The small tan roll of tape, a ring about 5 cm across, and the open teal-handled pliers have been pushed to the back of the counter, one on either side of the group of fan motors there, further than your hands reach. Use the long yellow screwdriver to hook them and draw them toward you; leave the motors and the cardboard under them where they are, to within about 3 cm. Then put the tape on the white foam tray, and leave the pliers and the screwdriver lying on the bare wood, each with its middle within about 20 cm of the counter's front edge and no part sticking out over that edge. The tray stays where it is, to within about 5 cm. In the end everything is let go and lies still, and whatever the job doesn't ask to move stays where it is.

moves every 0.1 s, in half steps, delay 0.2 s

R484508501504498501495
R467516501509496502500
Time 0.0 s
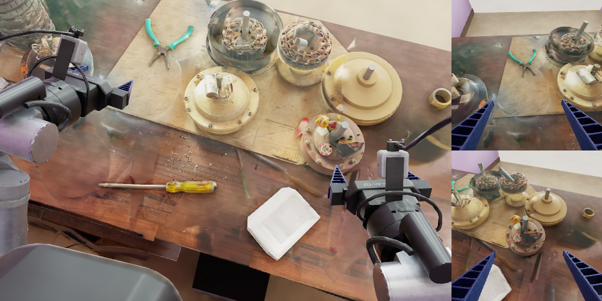C569 R564691319498557582600498504104e565666199 L439693370531558576593497464103e402685266

R428538502516494504487
R401548504524492504489
R380560501525488507482
R380562501527488507487
R379566499523480506482
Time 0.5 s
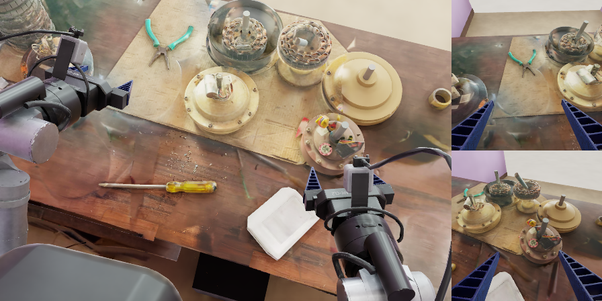C569 R549698320494543590600498508088e555674194 L439693370531558576593497464103e402685266

R377568498518472505488
R394562499512462499487
R402558499505452496492
R425544501499448490493
R437540499494448487500
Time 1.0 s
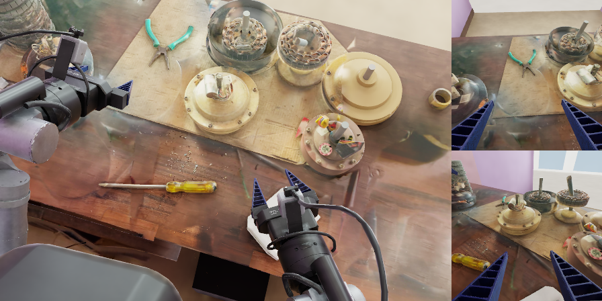C569 R519711321469526592595498533064e553674194 L439693370531558576593497464103e402685266

R446532501494448487500
R452532499494452487500
R476524496494466487500
R479522498496464485500
R462524498494454487500
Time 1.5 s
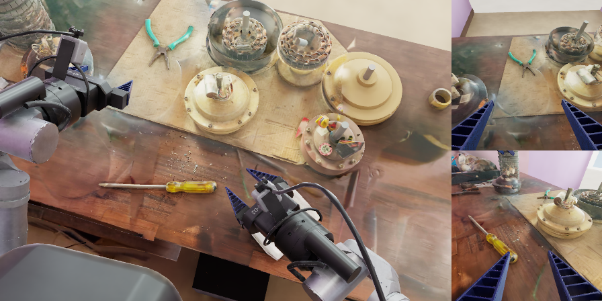C569 R504719321436532570573494569059e575650229 L439693370531558576593497464103e402685266

R455526503494448487495
R457530502494450485495
R459528503496450485500
R462526505496450487500
R470522504497460488500e436518552
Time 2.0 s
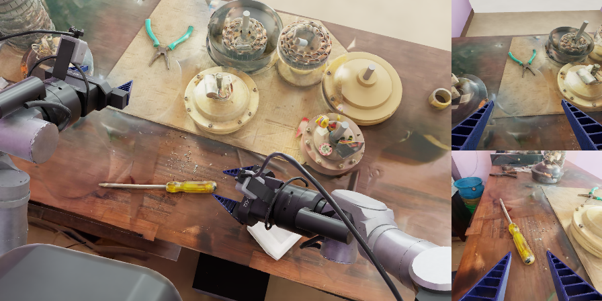C569 R493725320417542537538493592055e566639255 L439693370531558576593497464103e402685266

R477520507497468488500e445526534
R484510509498480494500
R488506508499488498500
R499502504
hold
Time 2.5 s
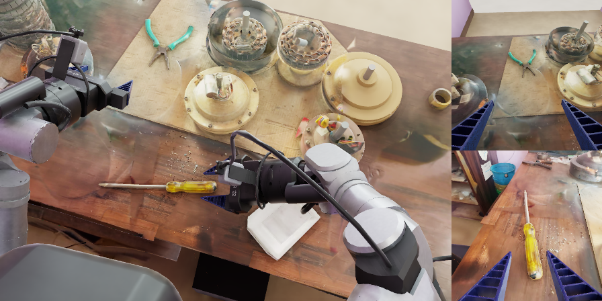C569 R485729320414549510508495600054e552643267 L439693370531558576593497464103e402685266

hold
hold
R491518507501498498494
R484530511503498497494
R483528507
R491524507
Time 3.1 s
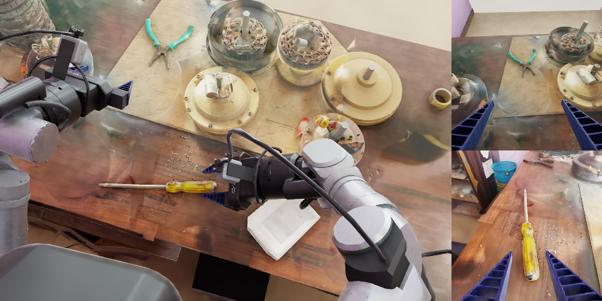C569 R484732321414550508506494600051e548645268 L439693370531558576593497464103e402685266

R491522507
R493522504499500498500e485536490
R495516504e490532488
R491506511
R493508506
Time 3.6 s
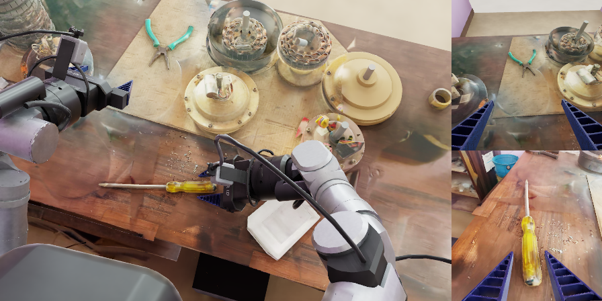C569 R482738322415552507505494600049e543652268 L439693370531558576593497464103e402685266

R497514503
R498514501
R498510499
R500504500502500499460
R498502501502498501460
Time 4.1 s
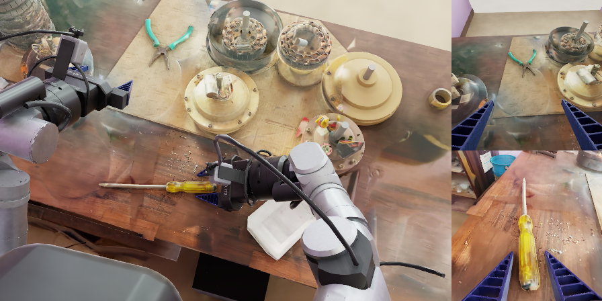C569 R481741323415552508506494600049e539656267 L439693370531558576593497464103e402685266

R498500501501500502464e495508497
R499500502500502500473
R498500501500500500473
R500500500500500500473
hold
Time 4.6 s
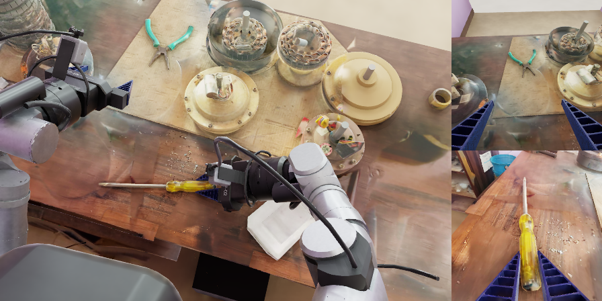C569 R481741323415552508505493600027e538657267 L439693370531558576593497464103e402685266

hold
hold
hold
R500484500
R500468500
R508432498501508504490
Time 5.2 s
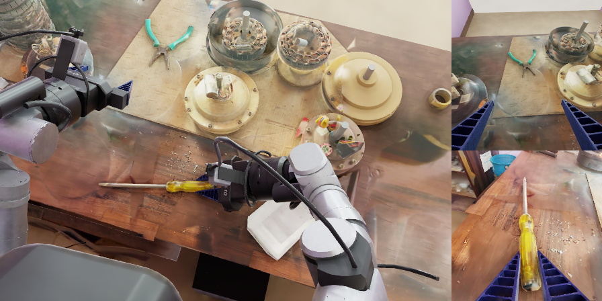C569 R481741323415552508505493600027e541656266 L439693370531558576593497464103e402685266

R516408491502516506490
R535414484505532509490
R541434478508542512490
R553456468506548515490
R552458470506550515490
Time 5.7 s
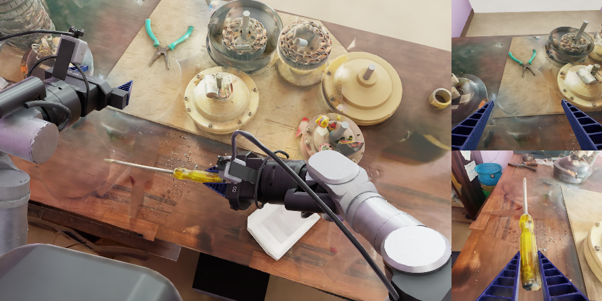C569 R489724323417549526524490596027e562642258 L439693370531558576593497464103e402685266

R554462472506552515490
R555460476508552514490
R560460477506552515490
R562458478506552515490
R567460479508554512490
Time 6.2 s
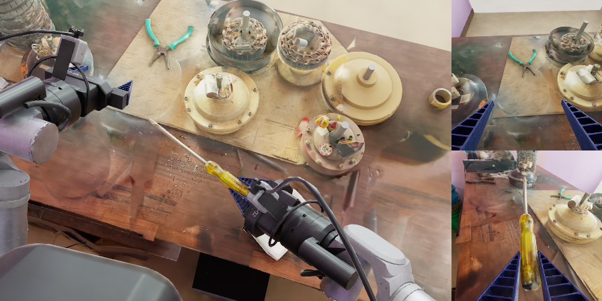C569 R504715317433537565566489574027e577647224 L439693370531558576593497464103e402685266

R567460479508556514490
R574460481508556512490
R576460482505554511490
R584460488501554510490
R588462495497554511490
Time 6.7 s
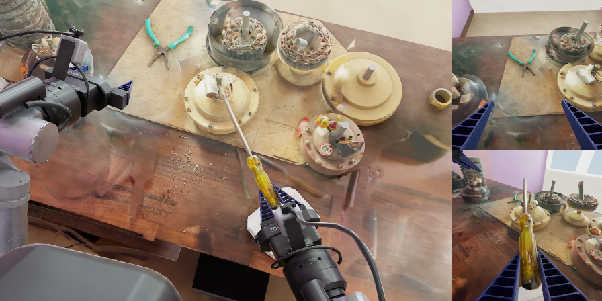C569 R521706312468527591594494534027e564663189 L439693370531558576593497464103e402685266

R597462505490554509490
R603462512484552509490
R607460525479546508490
R610462535475544507490
R612466543471540508490
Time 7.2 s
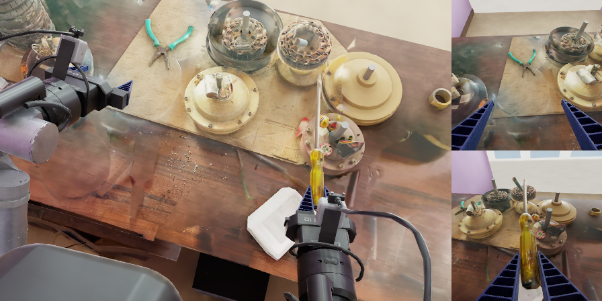C569 R546699312511538592599503487027e546674184 L439693370531558576593497464103e402685266

R613472546467536509490
R622482548463534511490
R623492552463530515490
R619508551460524520490
R614522550459520522490
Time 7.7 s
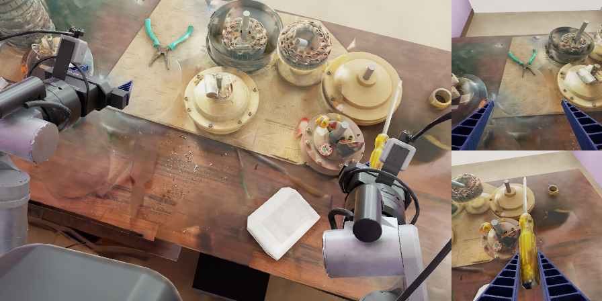C569 R575696321533566567589502454027e559673218 L439693370531558576593497464103e402685266

R595524541464516521490
R574524533470512519490
R548518522481508514490
R531508514490506507490
R512504505495502504490
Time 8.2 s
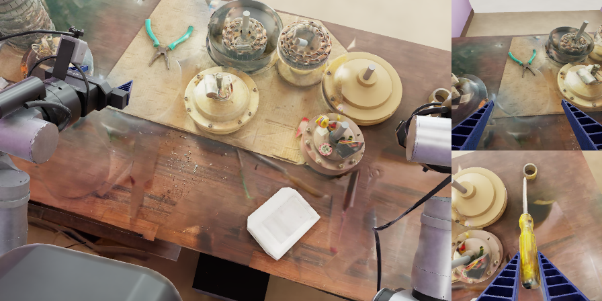C569 R598701331527588539582500442027e565655246 L439693370531558576593497464103e402685266

R505500503
hold
hold
hold
hold
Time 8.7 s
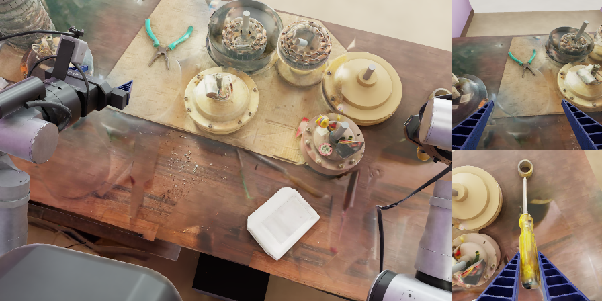C569 R601702332526590535580500441027e564650252 L439693370531558576593497464103e402685266

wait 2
R507504510
R516508520
R522512525501500498490
R523516529
R518520526
R515522523
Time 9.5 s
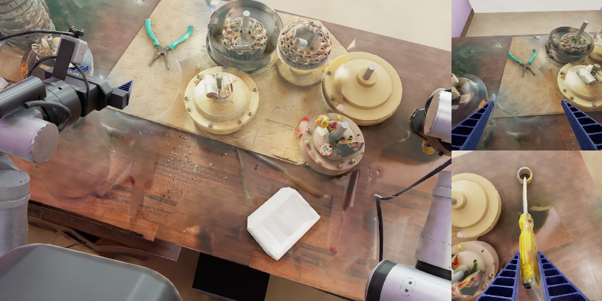C569 R605703337527589536581500441027e563647255 L439693370531558576593497464103e402685266

R509526516
R505528511e487488518
R502524508e489492513
R502520506e491494511
R490506493499500502490e502512493
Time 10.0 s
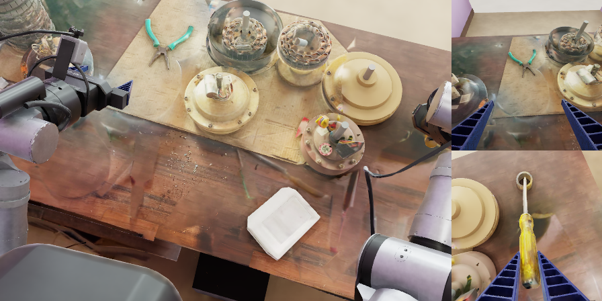C569 R609708341527589536581500441027e559641262 L439693370531558576593497464103e402685266

R479496479495500506490e514530477
R475476464486498510490
R468458453480500516490
R466462447485500513490
R469476442491500507490
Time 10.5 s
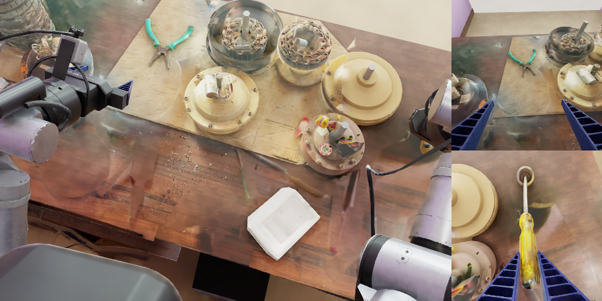C569 R605707336521593529581500441027e560642261 L439693370531558576593497464103e402685266

R477492448495500504490
R477494448
R472496439498500501490
R477500442
R478498444e532514437
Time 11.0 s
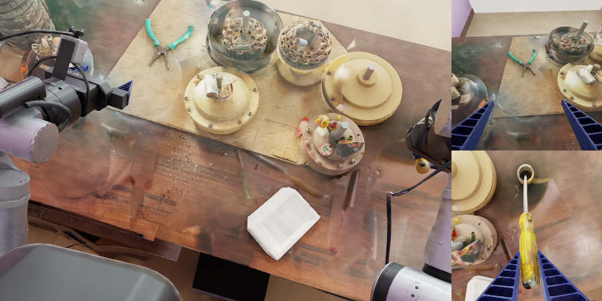C569 R597702322516596523581500441027e565648252 L439693370531558576593497464103e402685266

R475496436498500501490e537506427
R480500439
R475502441
R473498435499500502490
R477498440e527486436
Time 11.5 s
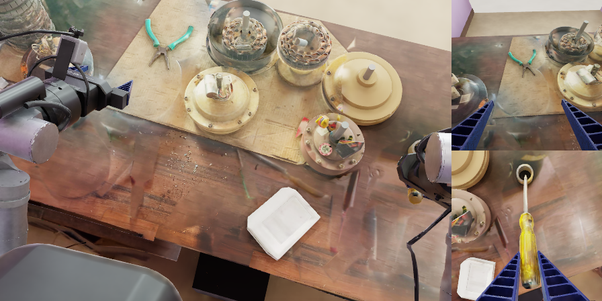C569 R591702308516596521581500441027e572652236 L439693370531558576593497464103e402685266

R477498442e531474433
R477500434
R475502441
R477498442498500501490e516476441
R475496434e520464434
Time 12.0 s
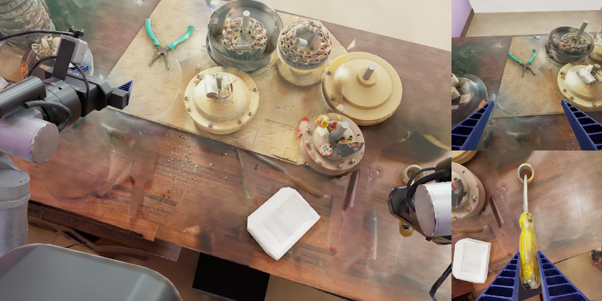C569 R584701292515597521581500441027e576651221 L439693370531558576593497464103e402685266

R482498445
R485500461
R487498470498500501490e511466468
R491482477e518446474
R497466482499500498490
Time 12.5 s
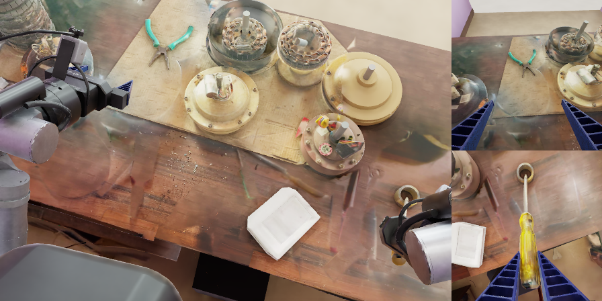C569 R578700280514597520581500441027e579646209 L439693370531558576593497464103e402685266

R494450487
R492444488503502497490e513442486
R496464495e509452487
R503490495
hold
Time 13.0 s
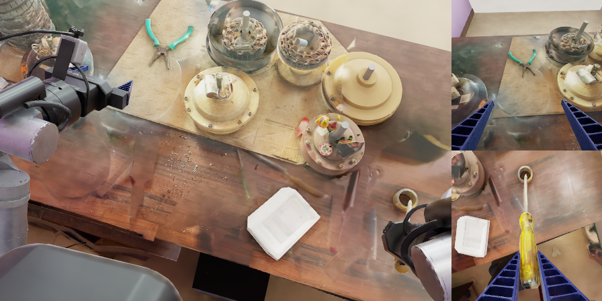C569 R576691277515597521581500441027e582635205 L439693370531558576593497464103e402685266

hold
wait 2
R481502499
R465502500500502500490
R422504497502506499490e508462521
R393506496503510497490e510448541
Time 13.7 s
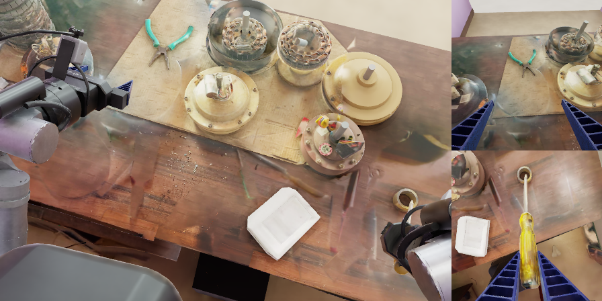C569 R574690276516597521580500440027e582633206 L439693370531558576593497464103e402685266

R376508494501508496490
R370508498503506495490
R367508509503506495490e475548643
R368510519503506497490e455522663
R375512536505508494490
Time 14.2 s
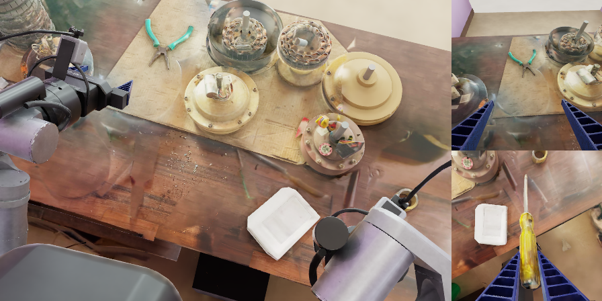C569 R546692276520596521572500431027e581631223 L439693370531558576593497464103e402685266

R379514543503508495490
R388518557503508495490
R395520568502510493490
R401522576502512493490e388488597
R407522581505512494490e389486576
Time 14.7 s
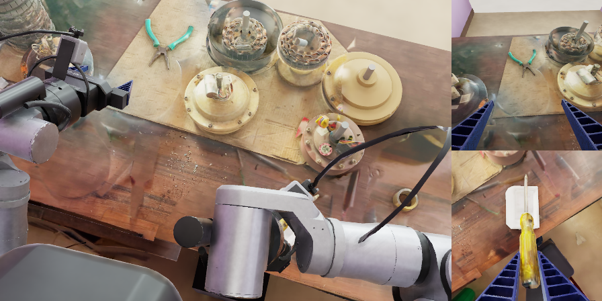C569 R514696286524595522565500424027e562634261 L439693370531558576593497464103e402685266

R414528579503514495490
R417534574503514495490
R448554544501508498490
R477570513e467504509
R486578487e475502507
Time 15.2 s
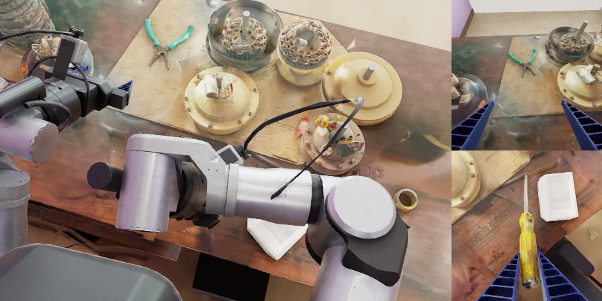C569 R491704305529593522558501418027e536634277 L439693370531558576593497464103e402685266

R479570483
R476574480
R477578478
R484578480e468528497
R487578483e470528496
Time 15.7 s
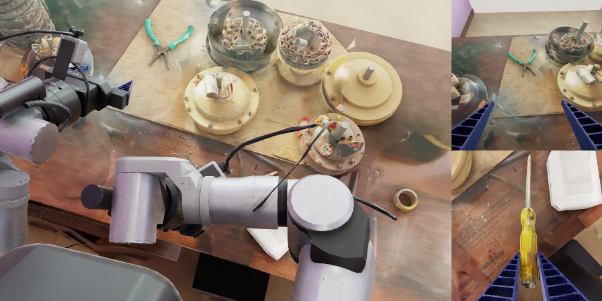C569 R484722303530593522557501418027e528639278 L439693370531558576593497464103e402685266

R493564491
R495556491
R498538494
R500524494
R499512498499502498521
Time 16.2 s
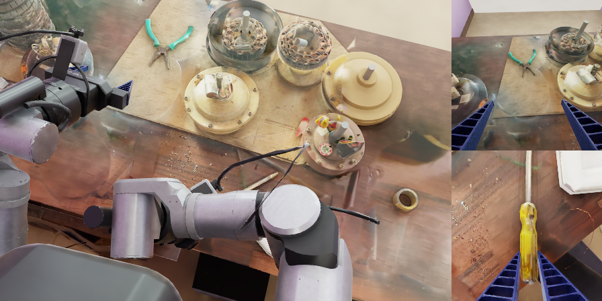C569 R481738300530593521557500418027e522646277 L439693370531558576593497464103e402685266

R501506498499502498521
R501502498500500500518
R504502499
R504502499
R504502499
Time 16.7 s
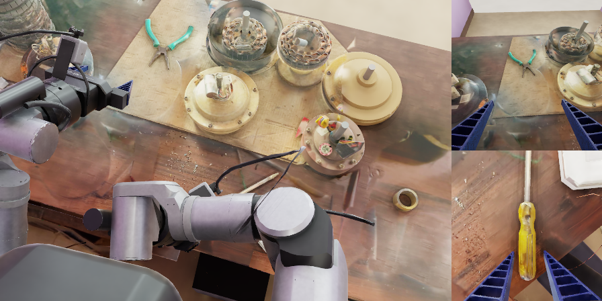C569 R480740300530593521557500418046e521648277 L439693370531558576593497464103e402685266

R504502499
R504502499
R504502499
R504502501
hold
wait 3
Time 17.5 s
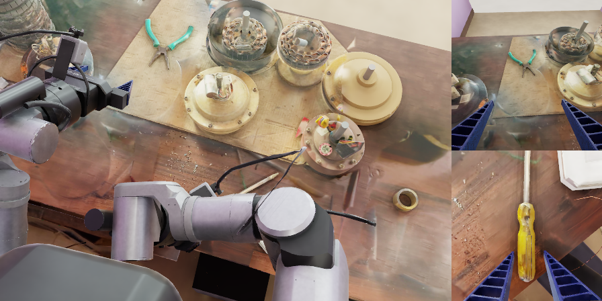C569 R481740300530593521557500418046e522647277 L439693370531558576593497464103e401685265

R500486500 L509506487502504499500
R500472500 L515514473502506499500
R505438503 L535530442505514496492e461516445
R511412503 L550540419507520494492e444518422
R553428510504496499500 L555554403507522496488
R593458513504492499500 L559552400509522495492
R624486510501492498508 L560552397507524494489e453498409
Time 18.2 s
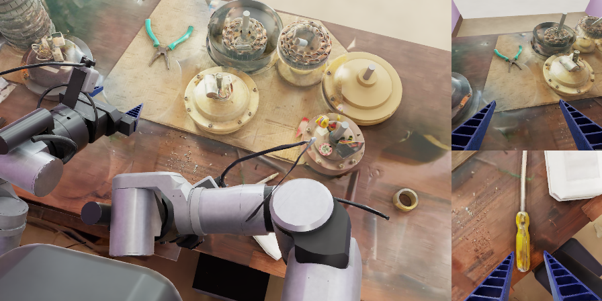C569 R485728300531593521557500418046e528641277 L447700357541553574589497454095e395688253

R625500508501492498508 L560552397507524494492e444488422
R628506505501492498509 L558554398509524495488
R628504505501492498505 L557556396507524496492
R629504507501494498507 L556556397507522494489
R627506507501494498505e581486427 L558556398507522494492
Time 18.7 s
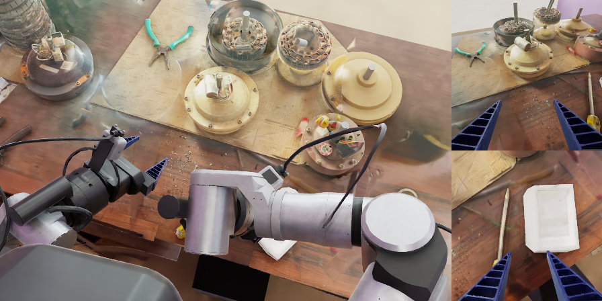C569 R516725303531592526563500422056e553633269 L462712332558544568577497436078e386688232

R629506507501494498507e575488422 L556558398505522496489e471482471
R627506507502494499505 L555556401505522496492e473486485
R631502512503494497507 L546548416505520496491
R632504510503496497505 L536542431503516497495
R631506508501494498507 L525528455504510499500
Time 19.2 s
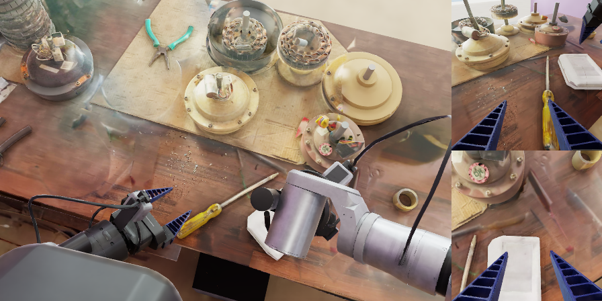C569 R549726306530591529569500427066e572627251 L477724308573536558563499422063e380684222

R635506507501494498500 L516518470502508499500
R632504510503496497506e522498452 L507506488
R629504508503496497500e516506460 L501504496
R607502511503498497505
R592500509503498497500
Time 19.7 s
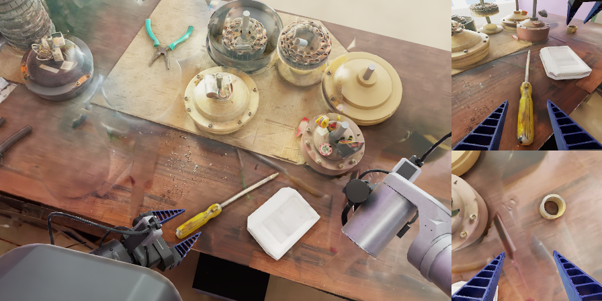C569 R582728308530589533574500433075e579623238 L481729299577534553557500418059e378683222

R556500507
R542500500
R515500502
R504502501
hold
